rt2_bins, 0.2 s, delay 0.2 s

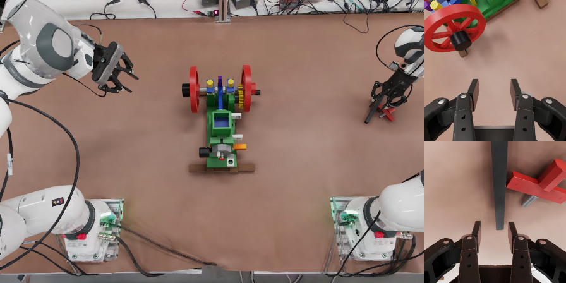R 438 -643 51, -42 31 -85, -62 -78 2, 36. L 423 320 300, -1 -42 -91, -86 47 -21, 43. Camera -47 30 1042, 33 2 -94, -1 -100 -3

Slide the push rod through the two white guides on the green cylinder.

0 128 128 128 129 128 128 150 128 128 128 128 128 128 130
